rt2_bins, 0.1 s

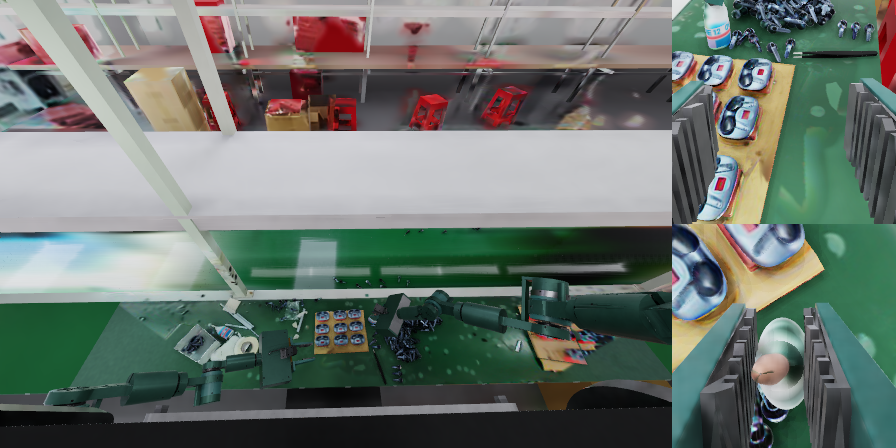R 376 -173 82, 26 42 -87, 85 -53 0, 15. L 232 81 162, 18 -88 -43, -98 -21 1, 41. Base. Camera 60 0 1050, 64 -2 -76, -2 -100 1

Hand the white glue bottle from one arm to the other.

0 128 128 128 128 128 128 237 128 128 128 128 128 128 122 128 128 128
